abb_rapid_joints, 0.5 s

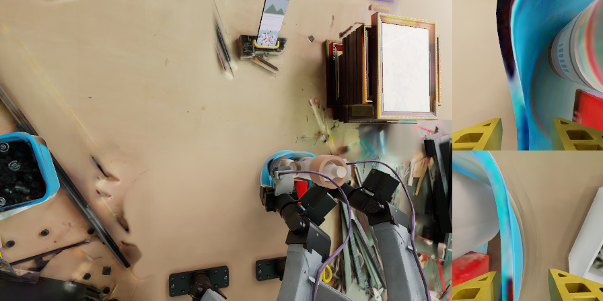R joints -29 100 67 -46 -19 -28, 327 -272 69, 31 20 -93, 4 -98 -19, 32. L joints -40 103 76 -47 -11 -43, 315 -76 90, 32 -2 -95, 6 -100 4, 31. Camera 442 216 723, -1 -23 -97, -2 -97 23
T_ROB_R: MoveAbsJ [-28.7,100.0,66.8,-46.4,-18.8,-27.9], vmax, fine, tool0;
T_ROB_R: g_MoveTo 31.9;
T_ROB_L: MoveAbsJ [-40.5,103.1,75.9,-47.4,-11.3,-42.7], vmax, fine, tool0;
T_ROB_L: g_MoveTo 30.9;

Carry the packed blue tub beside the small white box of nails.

T_ROB_R: MoveAbsJ [-42.2,91.4,80.2,-72.4,-20.8,-42.4], vmax, fine, tool0;
T_ROB_R: g_MoveTo 49.4;
T_ROB_L: MoveAbsJ [-45.0,86.8,81.1,-69.0,-12.9,-47.3], vmax, fine, tool0;
T_ROB_L: g_MoveTo 49.8;
